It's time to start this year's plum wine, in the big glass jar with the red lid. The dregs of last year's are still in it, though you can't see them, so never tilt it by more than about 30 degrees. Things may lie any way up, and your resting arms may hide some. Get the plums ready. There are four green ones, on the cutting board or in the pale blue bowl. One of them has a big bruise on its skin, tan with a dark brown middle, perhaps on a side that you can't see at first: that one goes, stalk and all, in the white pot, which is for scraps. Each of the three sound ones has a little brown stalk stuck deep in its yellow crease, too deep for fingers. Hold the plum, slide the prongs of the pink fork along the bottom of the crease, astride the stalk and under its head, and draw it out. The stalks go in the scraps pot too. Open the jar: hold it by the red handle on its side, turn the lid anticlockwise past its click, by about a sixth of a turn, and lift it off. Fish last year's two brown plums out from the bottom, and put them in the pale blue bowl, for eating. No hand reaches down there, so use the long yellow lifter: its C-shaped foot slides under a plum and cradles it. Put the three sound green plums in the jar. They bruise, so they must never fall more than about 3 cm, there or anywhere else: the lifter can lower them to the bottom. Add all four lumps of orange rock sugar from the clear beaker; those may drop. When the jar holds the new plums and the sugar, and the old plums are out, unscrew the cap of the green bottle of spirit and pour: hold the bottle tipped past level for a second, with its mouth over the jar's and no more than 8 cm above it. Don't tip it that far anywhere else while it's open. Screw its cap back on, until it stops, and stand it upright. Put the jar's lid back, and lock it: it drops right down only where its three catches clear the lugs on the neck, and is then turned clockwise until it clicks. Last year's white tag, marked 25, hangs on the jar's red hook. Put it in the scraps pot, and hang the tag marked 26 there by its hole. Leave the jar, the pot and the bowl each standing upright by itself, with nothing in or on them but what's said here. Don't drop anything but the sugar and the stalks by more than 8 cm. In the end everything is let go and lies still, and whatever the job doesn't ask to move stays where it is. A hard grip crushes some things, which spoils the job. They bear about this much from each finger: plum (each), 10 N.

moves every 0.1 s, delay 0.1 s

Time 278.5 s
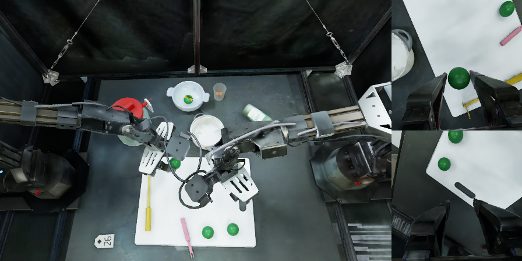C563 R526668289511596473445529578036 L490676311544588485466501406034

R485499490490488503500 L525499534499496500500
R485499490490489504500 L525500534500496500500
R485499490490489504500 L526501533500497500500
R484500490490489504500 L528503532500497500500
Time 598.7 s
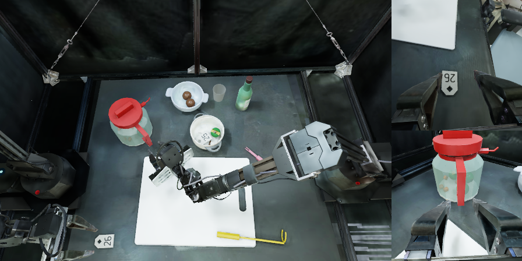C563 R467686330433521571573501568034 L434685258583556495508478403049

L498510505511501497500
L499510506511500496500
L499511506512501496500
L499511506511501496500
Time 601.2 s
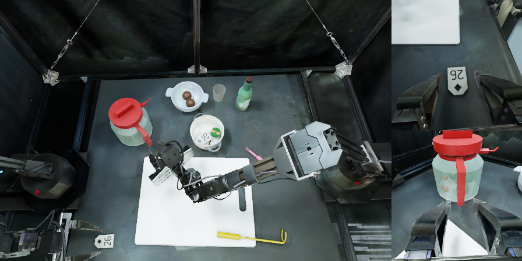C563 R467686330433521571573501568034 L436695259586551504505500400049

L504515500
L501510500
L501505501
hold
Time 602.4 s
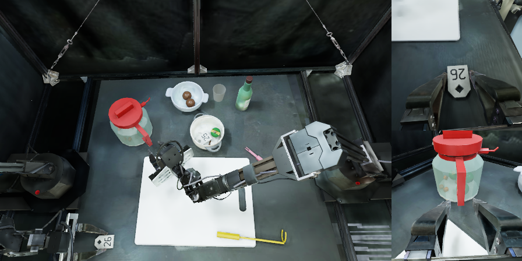C563 R467686330433521571573501568034 L438699259586551503504500400035

L500483500
L500478500
L500478500
L501485500
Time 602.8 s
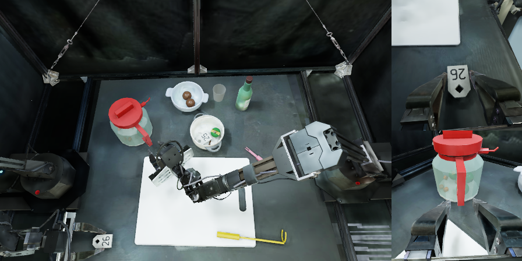C563 R467686330433521571573501568034 L437695259586551503504500400035

L501492500
L500496499
L500498499
L500498499
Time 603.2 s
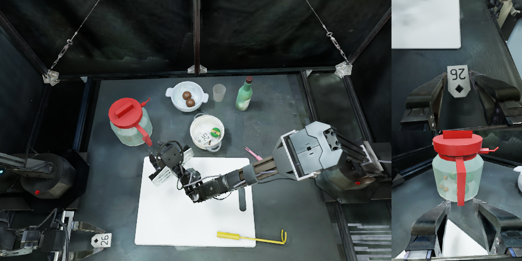C563 R467686330433521571573501568034 L438693259586551504504500400035

L500498498
L500498498
L500499498
hold
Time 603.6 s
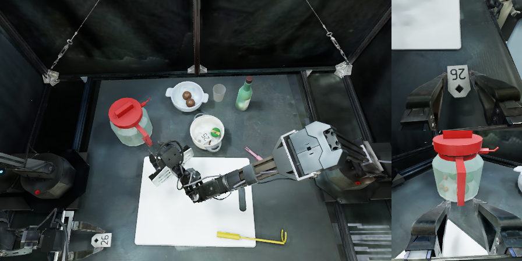C563 R467686330433521571573501568034 L438692259586551504504500400035

hold
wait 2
L502492500493501503490
L503485500486502506490
L506481501480503508490
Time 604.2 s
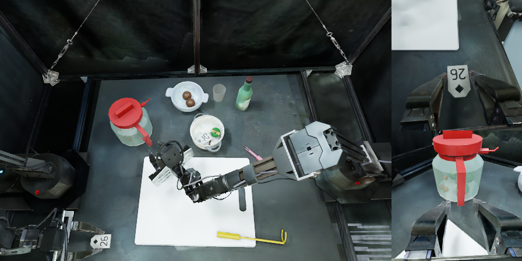C563 R467686330433521571573501568034 L438690259585552500503495400035

L507481503479503508490
L507481505479502507490
L507481506478502506490
L508480507478501504490
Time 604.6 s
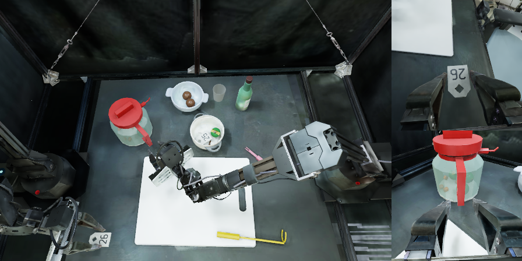C563 R467686330433521571573501568034 L440683260581556483501470405035

L510479509478501503490
L511477512478500501490
L512476516479499499490
L515472521480497496490
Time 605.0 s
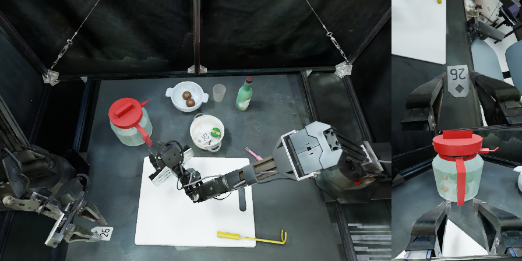C563 R467686330433521571573501568034 L443675265580550467501444417035

L517470527481495493490
L521469537486491491490
L523468544491488489490
L521474542498487492490
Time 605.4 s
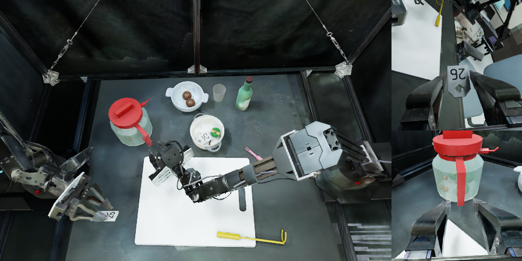C563 R467686330433521571573501568034 L449664276587533465501426432035

L518481538503487495490
L516483533504489497490
L513484521502493498490
L514484524503492500490
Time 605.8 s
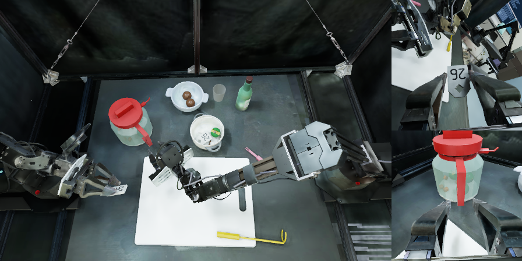C563 R467686330433521571573501568034 L454659291594528480507428431035

L516483527505492502490
L518483536506489504490
L514488525504492503490
L514490525504493505490
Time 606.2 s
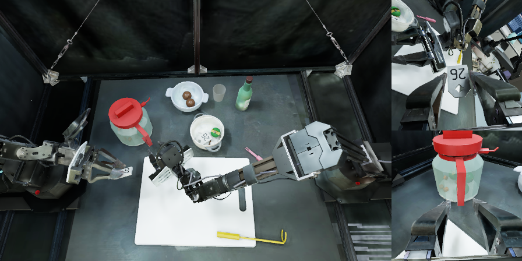C563 R467686330433521571573501568034 L457655302595531492517432429035

L516490527505493508490
L518489538506490510490
L517491541507492512490
L517493540507494514490
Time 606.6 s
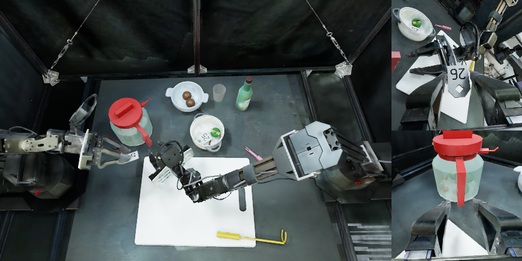C563 R467686330433521571573501568034 L460654313591540503530437428035

L517494539504494513490
L516496539503495514490
L516497541502496515490
L515497538501496514490
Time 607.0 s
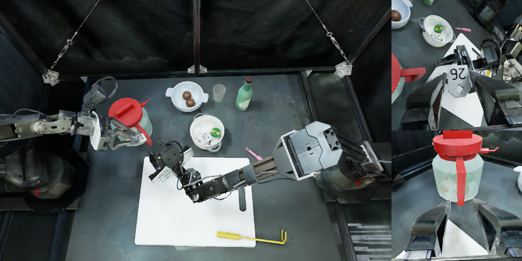C563 R467686330433521571573501568034 L464655326582556511545448428035

L515499539500498514490
L515500540500499515490
L513500537500499514490
L512501537500499514490
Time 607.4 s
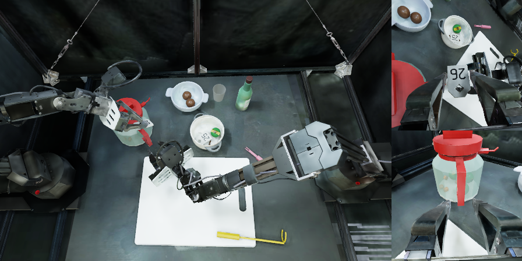C563 R467686330433521571573501568034 L467657339570570513556457429035

L513503539500500516490
L511502535500500513490
L511504535499500514490
L511506538499501516490
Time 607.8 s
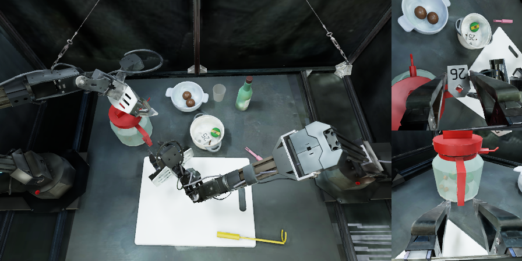C563 R467686330433521571573501568034 L469660350555583511562468429035

L510504532499501513490
L509506533500501513490
L510508537500501516490
L508505530500500512490
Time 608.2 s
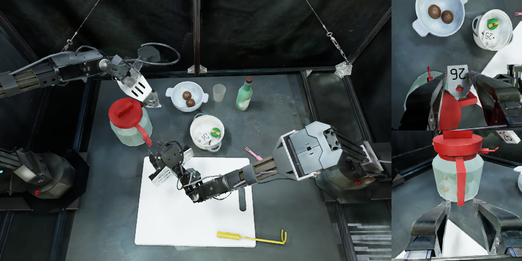C563 R467686330433521571573501568034 L470665360538592508565479427035

L506506528500500512490
L506507528501500512490
L507507528501500512490
L504507523501499510490
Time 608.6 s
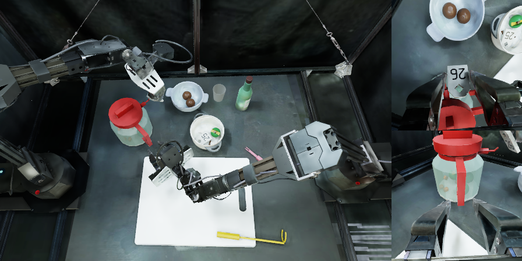C563 R467686330433521571573501568034 L471671369522597507566490426035

L502505518501499508490
L501504515501499506490
L502501512501499504490
L501499507
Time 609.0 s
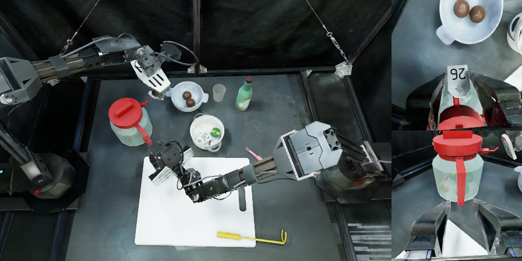C563 R467686330433521571573501568034 L470675373510599506566498425035

L500498503
L499498501
L497500500
L496500499
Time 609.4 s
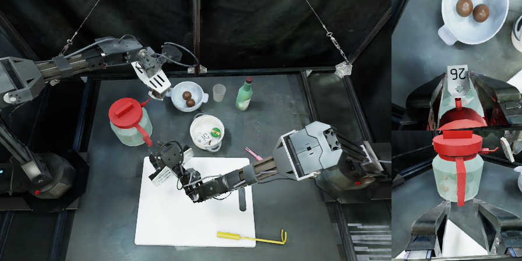C563 R467686330433521571573501568034 L470677374508599506566499425035

L498496500
L500492501
L501490502501498498490
L501490502501498498490
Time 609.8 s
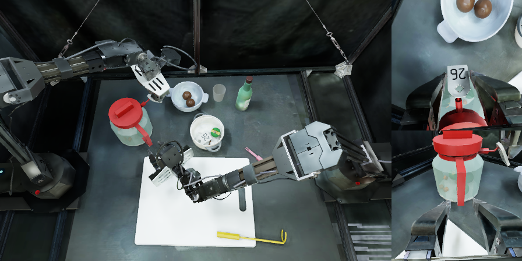C563 R467686330433521571573501568034 L469679373508600506566499425035

L501490502501498498490
L501492502
L501495502
L502496502
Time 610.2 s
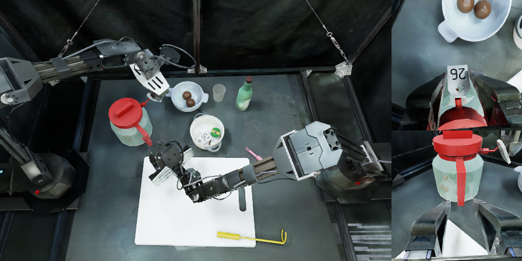C563 R467686330433521571573501568034 L469678373508599507567499426035

L502497502
L502497502
L501498501
hold
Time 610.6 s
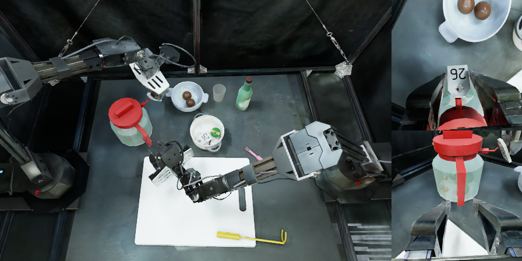C563 R467686330433521571573501568034 L469677373509599507568499426035

hold
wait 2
L498502500499499502490
L496503500497498504490
L496505499497499504490
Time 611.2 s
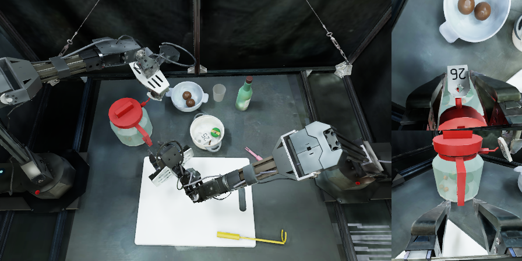C563 R467686330433521571573501568034 L469676373509599506568499427035

L496509498497499504490
L496512496497500504490
L496512496497500504490
L495513495494500508490
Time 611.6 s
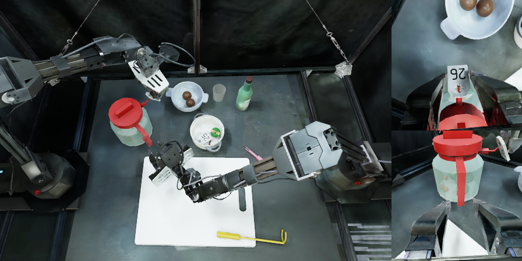C563 R467686330433521571573501568034 L467677373506600504569499427035

L494514494490500511490
L494514494489500513490
L493515493488500514490
L494513493491501510490
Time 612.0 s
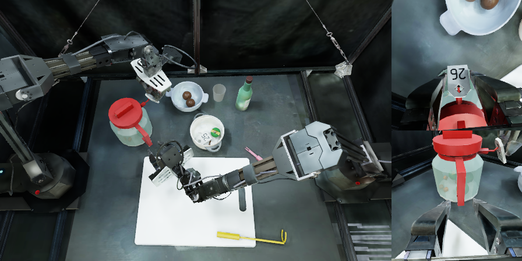C563 R467686330433521571573501568034 L466679372496600495569499428035

L494511494490501511490
L494510494488500514490
L492510492484501517490
L492509492483501518490
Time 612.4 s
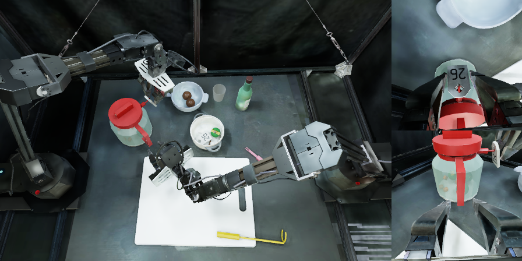C563 R467686330433521571573501568034 L464681370483597483569499428035

L494507494488501513490
L496505496494501507490
L498504498498501503490
L499504498
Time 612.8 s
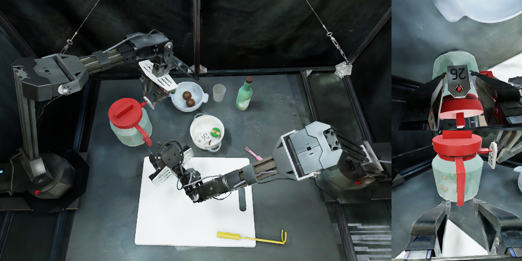C563 R467686330433521571573501568034 L463682368472592472569499428035

L499504498
L499505498
L499504498
L500503498
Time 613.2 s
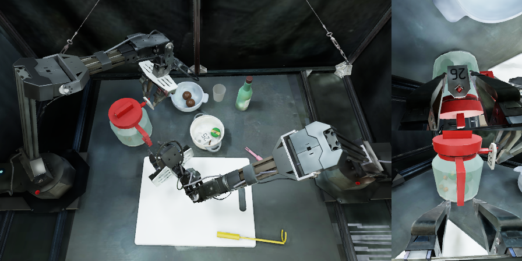C563 R467686330433521571573501568034 L462683368471591471569499428035

hold
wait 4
L500500500500500500518
L500500500500500500518
L499500500500499500515
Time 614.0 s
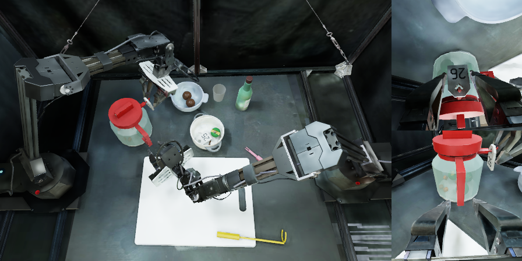C563 R467686330433521571573501568034 L462683368471591471569499428043

hold
hold
hold
hold
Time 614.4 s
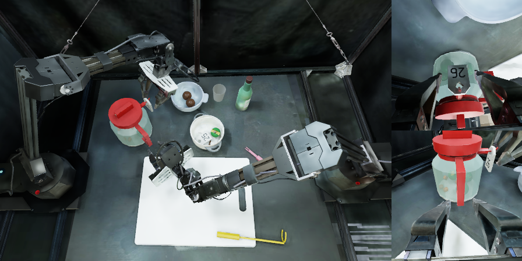C563 R467686330433521571573501568034 L462683368471591471569499428051

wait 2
L503489503
L507478506
L510469508
L510466509
L507466506
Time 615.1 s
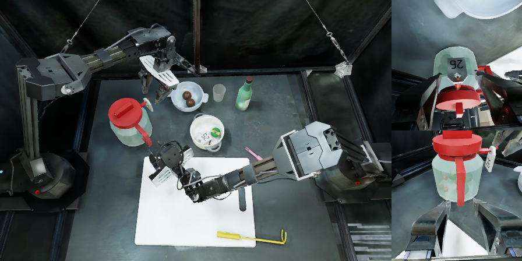C563 R467686330433521571573501568034 L464676369470591471569499428051

L504467504
L502479503
L502489502
L502495502
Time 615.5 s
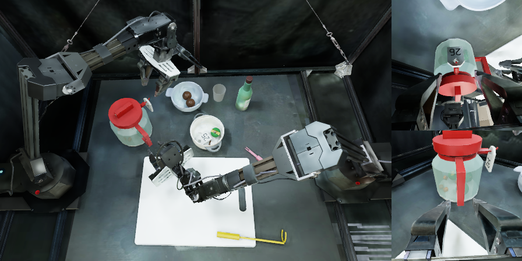C563 R467686330433521571573501568034 L465668370470591470569499428051

L502496502
L502496502
L502496502
L502497502
L501497502
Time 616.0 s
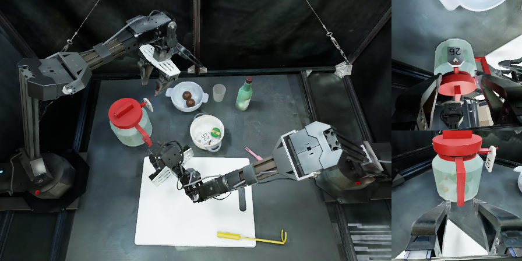C563 R467686330433521571573501568034 L465667370470591471569499428051

hold
hold
hold
hold
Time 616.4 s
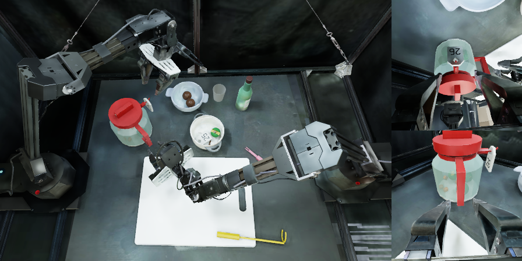C563 R467686330433521571573501568034 L465667371471591471569499428051

hold
hold
hold
hold
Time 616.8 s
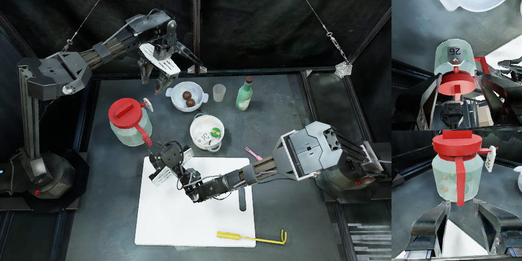C563 R467686330433521571573501568034 L465667371471591471569499428051

hold
hold
hold
hold
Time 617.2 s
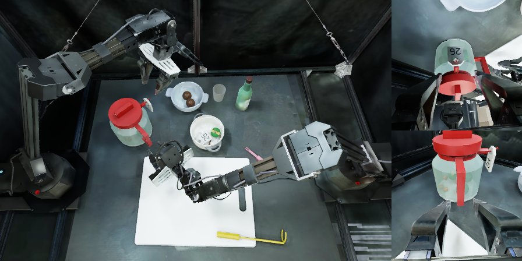C563 R467686330433521571573501568034 L465667371471591471569499428051

hold
hold
hold
hold
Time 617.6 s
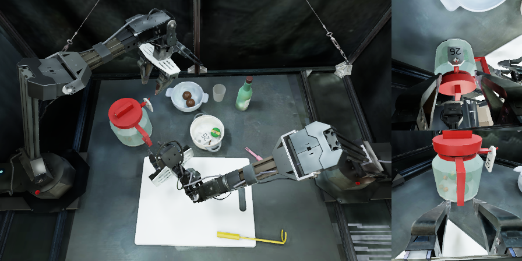C563 R467686330433521571573501568034 L465667371471591471569499428051

done
